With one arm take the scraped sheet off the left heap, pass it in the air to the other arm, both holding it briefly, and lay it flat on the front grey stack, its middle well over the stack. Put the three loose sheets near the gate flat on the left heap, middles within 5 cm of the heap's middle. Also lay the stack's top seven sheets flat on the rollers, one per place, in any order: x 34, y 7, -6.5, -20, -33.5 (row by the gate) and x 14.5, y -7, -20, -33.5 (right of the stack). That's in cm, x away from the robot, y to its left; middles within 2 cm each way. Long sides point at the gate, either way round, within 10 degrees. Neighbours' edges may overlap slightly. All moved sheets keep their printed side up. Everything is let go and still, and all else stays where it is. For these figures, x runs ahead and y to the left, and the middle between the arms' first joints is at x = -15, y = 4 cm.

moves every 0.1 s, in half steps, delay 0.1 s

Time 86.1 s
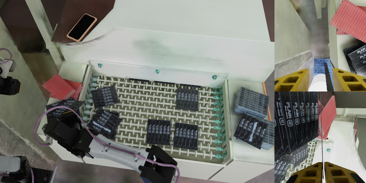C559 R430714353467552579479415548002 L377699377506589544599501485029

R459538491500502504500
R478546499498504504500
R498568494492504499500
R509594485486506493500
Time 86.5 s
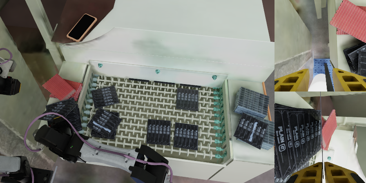C559 R423716350464550578481414547002 L377699377506589544599501485029

R513608479483504489514
R514614475481502485505
R515612479483500481500
R513596485485500483500
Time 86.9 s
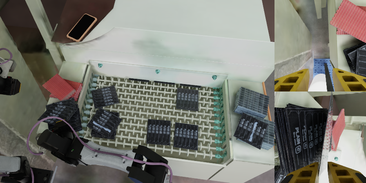C559 R424724348465554577481416550008 L377699377506589544599501485029

R513580491489502485500
R517578491489502483500
R527576484489504481517
R535574478489506479517
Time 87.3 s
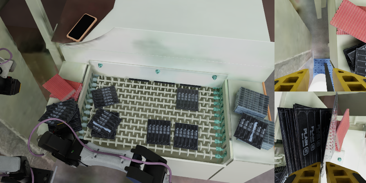C559 R424727347465555576481416551013 L377699377506589544599501485029

R535572450486494473509
R531562426484482469500
R546534441482460465500
R560500468482440465500
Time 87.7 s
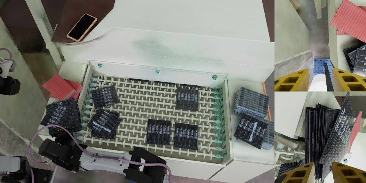C559 R425733340466561572471421554022 L377699377506589544599501485029

R587492513484432471540
R605506543487430477540
R615570549488428471540
R609620539486422469531
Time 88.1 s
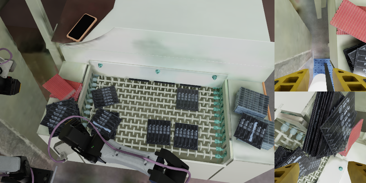C559 R439728345454567558452426547067 L377699377506589544599501485029

R602642528486428467521
R600638524486436469506
R590610522485468477500
R586598523481496481500
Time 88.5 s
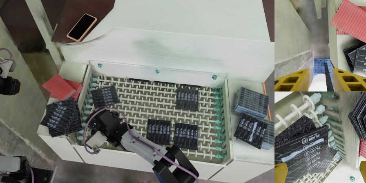C559 R459745355453577543431438537092 L377699377506589544599501485029

R559578506481504485500
R535562490481502489500
R519548481484498493500
R517544479486498493500
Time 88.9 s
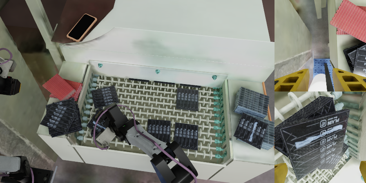C559 R466750360457580542429441539092 L377699377506589544599501485029

R515544477486498493500
R515546477484498493500
R515540479486498493500
R511528485490498495500
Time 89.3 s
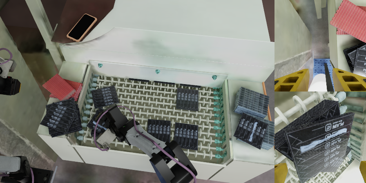C559 R467753358457582539428443540092 L377699377506589544599501485029

R509514491494500496500
R506506494
R506504496
R504504498
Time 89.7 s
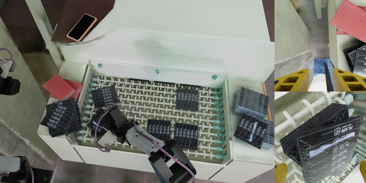C559 R468755357458583537427445541092 L377699377506589544599501485029

hold
hold
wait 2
R503518508498500496500
R505536514495500490500
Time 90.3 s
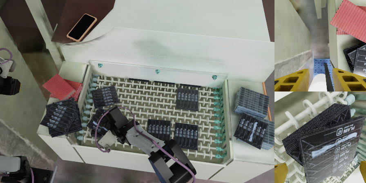C559 R468756357459584536427446542092 L377699377506589544599501485029

R509552519493500486500
R506550526495500486500
R498530526499500490500
R492516525504500494500
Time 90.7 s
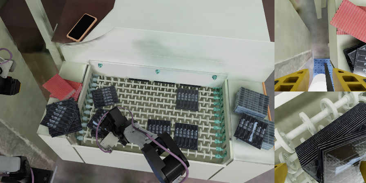C559 R470765357465589530423454545092 L377699377506589544599501485029

R501516510502500494500
R508514499502498496500
R531512484500496494500
R550512471497496492500
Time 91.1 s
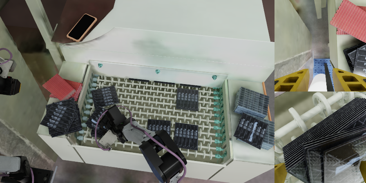C559 R469765360463587532424452543092 L377699377506589544599501485029

R569512458496496492500
R581512447493498490500
R577512447493500488500
R569512450491502489500
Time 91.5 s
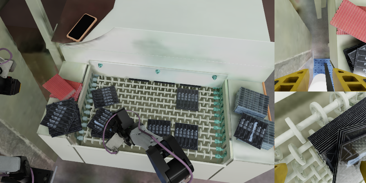C559 R477765356463587533424451542093 L377699377506589544599501485029

R546504465492504493500
R531496478494506494500
R496480500500506504500
R469464518507504514500
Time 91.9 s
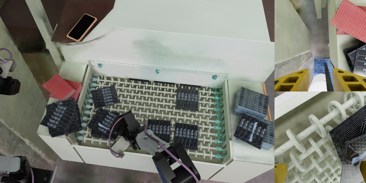C559 R482765352464588532424453544093 L377699377506589544599501485029

R458462527511504515468
R452458533513502517468
R462468526511500511461
R477482513504500506477
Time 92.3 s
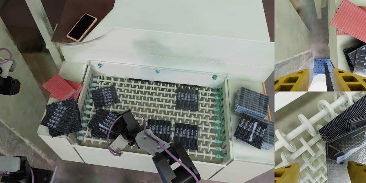C559 R480763354461586534426449544056 L377699377506589544599501485029

R486476507509500513460
R496470500513500521461
R506458494518502529475
R523466479512502529486
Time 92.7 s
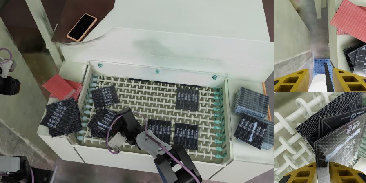C559 R476755357449575543434435536011 L377699377506589544599501485029

R527462476510502527490
R525446480512500529492
R525428486510500523493
R527418488505500516495
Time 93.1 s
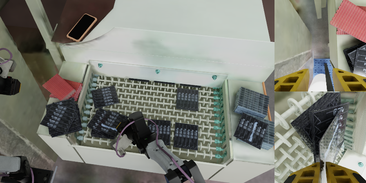C559 R481748355440564548444423532004 L377699377506589544599501485029

R517440491503500510500
R502456494502496506500
R492468499504496504500
R492472503504496504498
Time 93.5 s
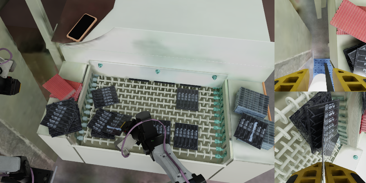C559 R484744353439563548446423533003 L377699377506589544599501485029

R492474504504498504498
R492474504506498504498
R492476504506498504498
R494478504506498504498
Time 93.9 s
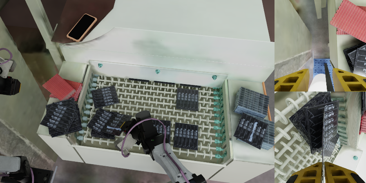C559 R484743353439564547446423534003 L377699377506589544599501485029

R496480506506500504498
R496484506506500504498
R496490504
R498494504
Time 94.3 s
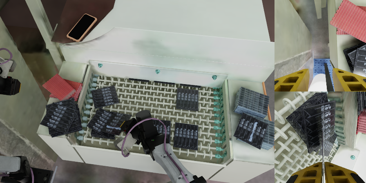C559 R484741353438562547447422532002 L377699377506589544599501485029

R498494506
R498494506
R498496504
R498496504
hold
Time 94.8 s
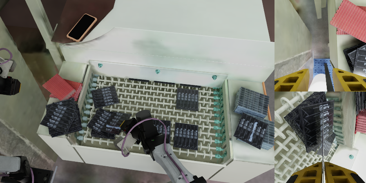C559 R483740353437561548447421531002 L377699377506589544599501485029

hold
hold
hold
R526492526500526500507
R553484553502552502500
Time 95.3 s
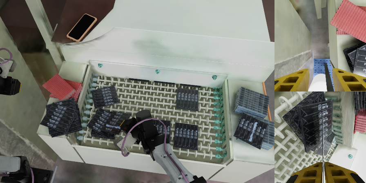C559 R483740354438561549448421532002 L377699377506589544599501485029

R590472586508584505500
R619462611515608509500
R629464612517612511500
R629470606517608511500
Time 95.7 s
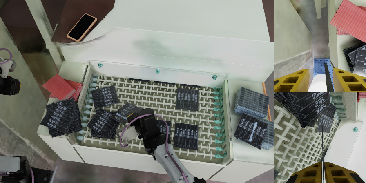C559 R494737364457558569463419545003 L377699377506589544599501485029

R627480602517604511500
R627484600519600509500
R623492602521594509500
R621496607525588508500
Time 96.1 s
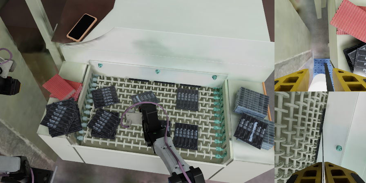C559 R510736379492553584489415552003 L377699377506589544599501485029

R603526600520568505500
R588552589514550503500
R566564562506532500500
R551562545502522498500
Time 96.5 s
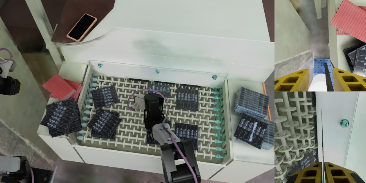C559 R526747395519551584506414551003 L377699377506589544599501485029

R530538528506514498500
R517526523510510499500
R512528505510508499500
R511540491508508499500
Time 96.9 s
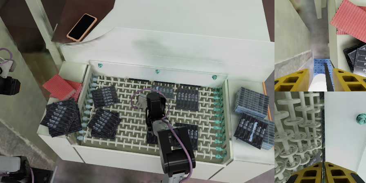C559 R527752398520550584508413549003 L377699377506589544599501485029

R512560473500508498514
R514578463492508497505
R516572465488508495500
R516560469486508495500
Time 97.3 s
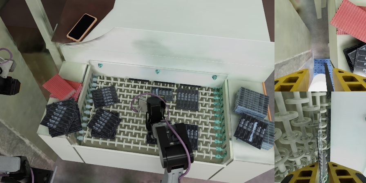C559 R528759396521550584508413549008 L377699377506589544599501485029

R516542467488510495517
R516532463488510495517
R508540437479504491508
R499546416471496490500
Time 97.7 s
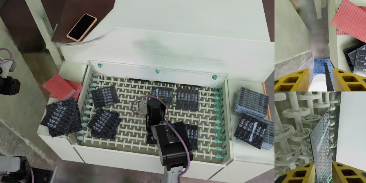C559 R529762394522552582508415552021 L377699377506589544599501485029

R468530408461472486500
R442514411455448485500
R408492416457426485540
R390490409457414485540
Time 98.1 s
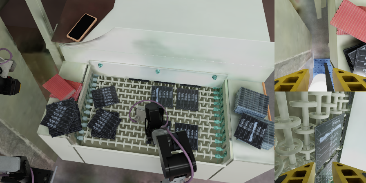C559 R523761385512560579497421561031 L377699377506589544599501485029

R382494405455410483540
R384494405457410483528
R388494405457412483518
R393498401457414483500
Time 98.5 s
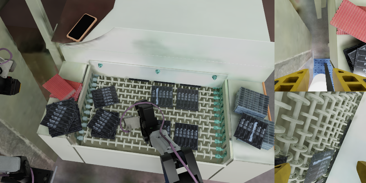C559 R504752376482569570467429562086 L377699377506589544599501485029

R392498411463420482500
R391496421469426484500
R388514439479440487500
R391538455483452489500
